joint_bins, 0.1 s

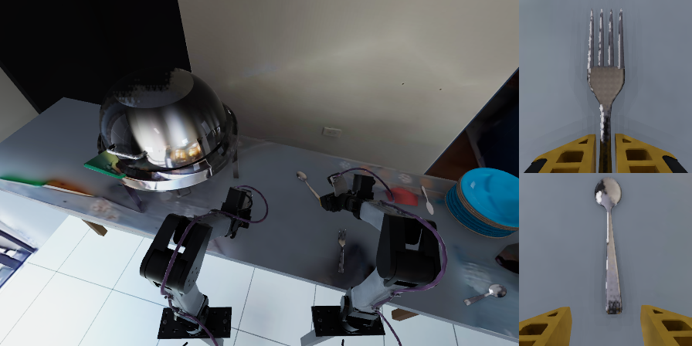R joints -10 94 48 -3 -25 -24, 404 -232 73, 65 31 -69, 41 -91 -2, 40. L joints -20 94 41 1 -1 -3, 355 103 29, 57 -19 -80, -29 -96 2, 8. Camera -115 68 850, 63 -3 -77, -2 -100 3

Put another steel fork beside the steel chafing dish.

128 128 129 127 129 128 111 129 128 128 128 129 129 0
